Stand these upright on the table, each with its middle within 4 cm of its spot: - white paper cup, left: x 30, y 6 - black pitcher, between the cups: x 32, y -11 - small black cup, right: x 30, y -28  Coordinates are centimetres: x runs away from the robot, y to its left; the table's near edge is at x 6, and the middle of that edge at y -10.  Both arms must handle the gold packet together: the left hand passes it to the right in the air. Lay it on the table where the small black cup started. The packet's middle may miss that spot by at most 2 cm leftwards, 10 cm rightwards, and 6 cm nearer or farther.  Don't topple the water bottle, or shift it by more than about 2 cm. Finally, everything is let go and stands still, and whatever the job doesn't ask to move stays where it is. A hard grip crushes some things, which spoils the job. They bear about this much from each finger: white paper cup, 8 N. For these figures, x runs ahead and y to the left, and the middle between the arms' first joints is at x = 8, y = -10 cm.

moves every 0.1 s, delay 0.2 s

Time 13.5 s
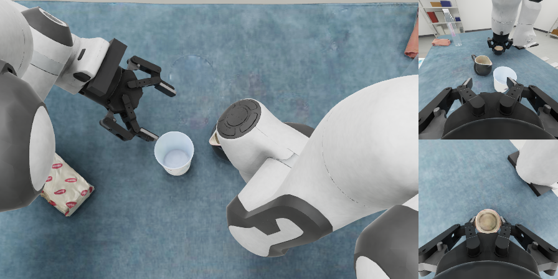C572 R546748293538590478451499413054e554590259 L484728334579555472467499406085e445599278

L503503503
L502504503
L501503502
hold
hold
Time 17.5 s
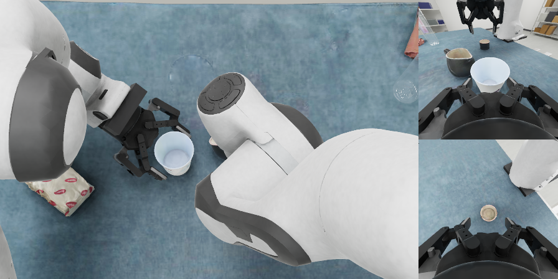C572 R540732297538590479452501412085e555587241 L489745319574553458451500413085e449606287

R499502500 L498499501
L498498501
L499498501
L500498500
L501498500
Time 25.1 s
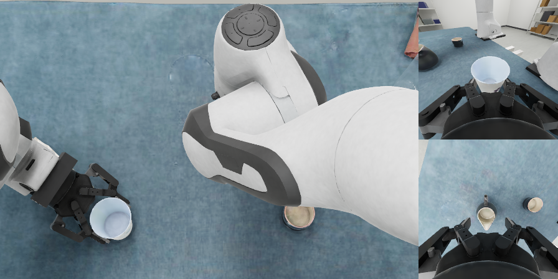C572 R517722330502600502548501412085e556587246 L462744288574553458451500413062e438599278

R493505503 L500498500
R496503503 L500498500
R498501501 L500498500
L500498500
R502498499 L500498500
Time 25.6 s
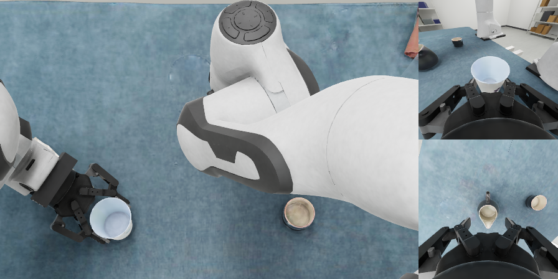C572 R514724331500600500549500413085e555587249 L462744288574553458451500413062e438599278

R502497498 L500498499
R502497498
R502497498 L500499498
R502497498 L500499498
R502497498
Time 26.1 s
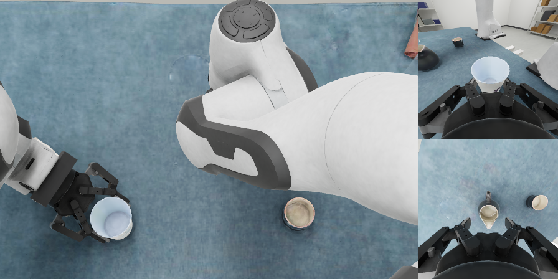C572 R514724331500600500549500413085e555588250 L462744289574553459451500413062e437598278

R502497498
R501497499
R501497499
R501497499
R501498499
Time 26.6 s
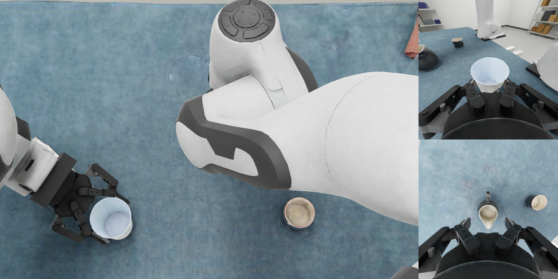C572 R514724330500600499549500413085e555587250 L462744288574553459452500412062e437598278

hold
hold
R501501498
R501502498
R501506499 L500500500500501500523
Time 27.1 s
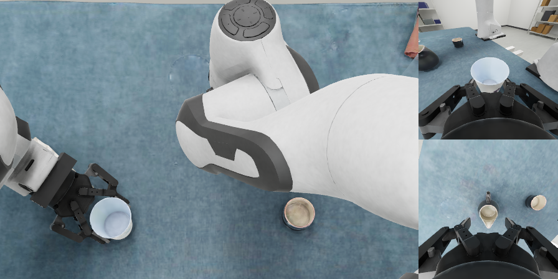C572 R515723331500600500549500413085e555587249 L462744288574553459452500412062e437598278

R501510499 L500500500500501500523
R501517500500499500500 L500500500500500500523
R501522502 L499500500500500500510
R500527504 L492494504
R499531505501498500500 L485487508
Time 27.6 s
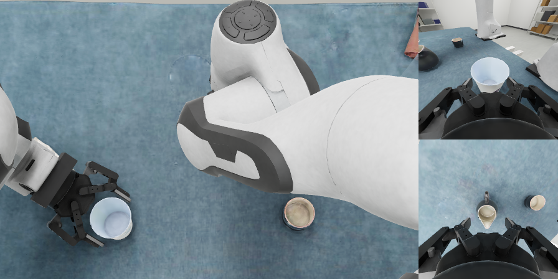C572 R515725329500600499549499413085e555588250 L462744288574553459451500413085e437598277

R499531506 L477480513
R499529507 L473475514
R500525507 L474474514
R500521508 L477476512
R500517508 L481481508
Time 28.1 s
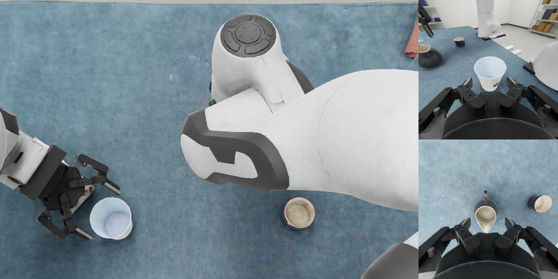C572 R515731329500600499550499414085e554589254 L456739292574555460452500412085e436596274

R499516508 L484485505498502498500
R499515508 L486487503497502498500
R499515508 L487489502497502498500
R499515507 L487489502498502498500
R499515507 L487490502
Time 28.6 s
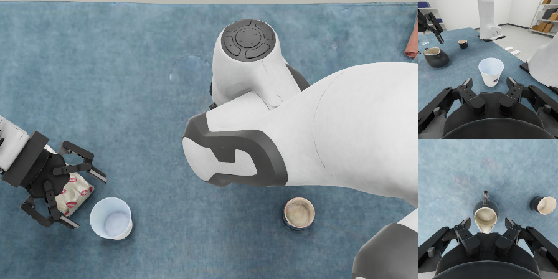C572 R515734329500600499551499414085e554589257 L451735295574555460452501412085e434594270

R498515507 L486489501
R498515507 L487490501
R498513507 L489491500
R498512507 L491493499
R498511507 L493494497497501499500
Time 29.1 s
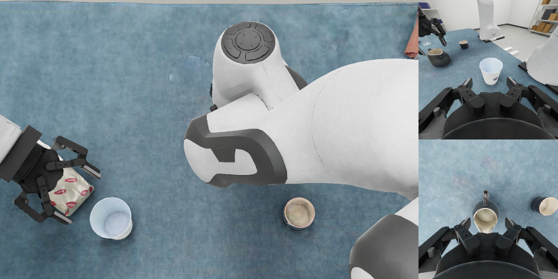C572 R516735329500600499551499414085e553590258 L449733297574555461452501412085e433594270

R498511507 L493495497497501499500
R498511507 L493495497497502499500
R498510506 L494496498
R498508505 L496497500
R499504505
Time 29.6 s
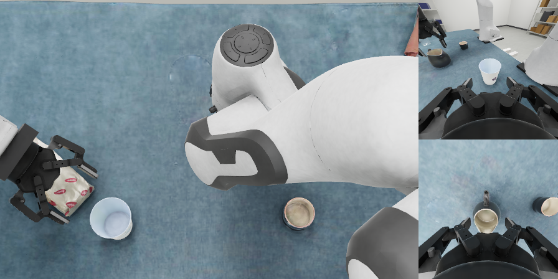C572 R515738329500600500550500414085e553590260 L448731296574553459451500413085e432594270

R499500505
R500498504 L502502499
R500497502 L502502499
R501497499 L501502499
R501498498 L501502499
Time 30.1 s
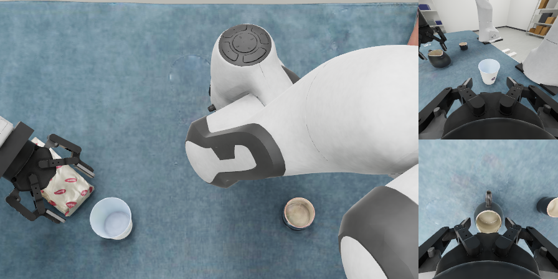C572 R515739331500600500550500413085e552591263 L447731296574553458451499413085e432594269

R501498497 L500502499
R501498497 L499502499
R501498497 L499502499
R501498497 L499502499
R501498498 L499502500
R501498498 L500502500
R500498498 L500502500
R500498499 L500502500
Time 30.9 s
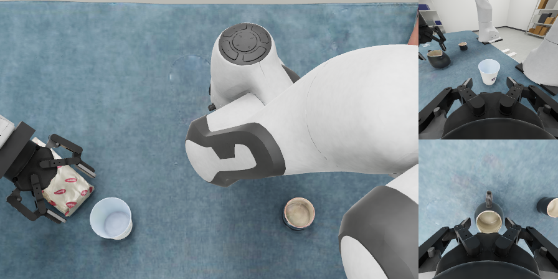C572 R515739331500600500550500413085e552591263 L448731296574553458451499413085e432594270

R500497499500500500460 L500502500
R501495499500500500460 L500502500
R501494499500500500460
R501494500500500500460
R500494500500500501460
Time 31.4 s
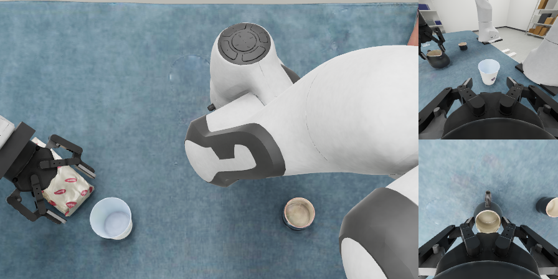C572 R515738331501600500550499414069e553591262 L448731296574553458451499413085e432594270

R500492500500500501460
R500486500
R500481500
R499476501
R498474501
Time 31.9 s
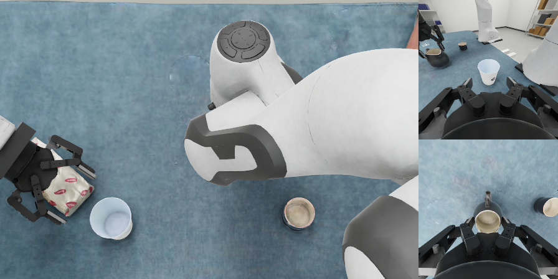C572 R516736330501600499550499414069e553590260 L448731296574553458451499413085e432594270

R498480500
R498487500
R498493500
R498497499
R498499499
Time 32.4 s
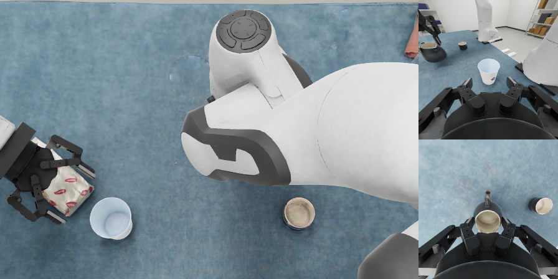C572 R516730331502600500550499413069e554589255 L448731296574553458451499413085e432594270

R498499499
hold
hold
hold
hold
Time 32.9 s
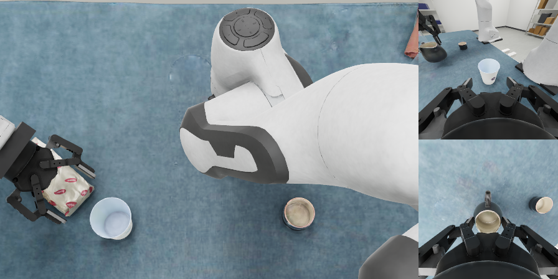C572 R515730330500600499550499414069e554589254 L447731296574553458451499413085e432594270

hold
R497499490 L495500505502501502500
R493500480 L490501510503502505500
R489500467 L484501516504503509500
R485499458 L479500520504505512500
R484499455 L478499520503506514500
R482498454502503500490 L478497521503506515500
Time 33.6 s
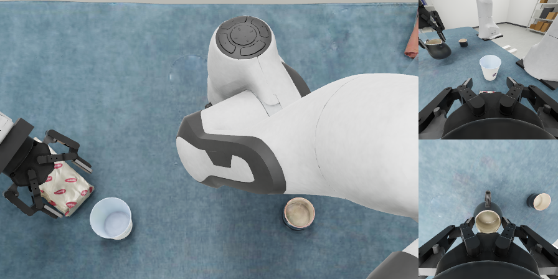C572 R512730322500600498552498414069e554588250 L443733301569560459449499414085e432594270

R482498453503503500490 L478496522503506516500
R482498453503503500490 L478495522504506517500
R487498466503503500490 L485494515503505513500
R487503467503503500490 L483493517504505513500
R486508467502503500490 L480493518504505514500
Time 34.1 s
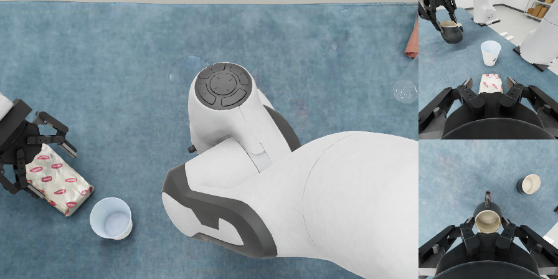C572 R507730307500600498551498414069e554587241 L435735309555571457444494418085e433594270

R485511466502503501490 L478493519504505515500
R487517473 L477492523505505517500
R490519483 L478492523505505517500
R493520491 L479492521505504516500
R493518496 L486491514504503511500
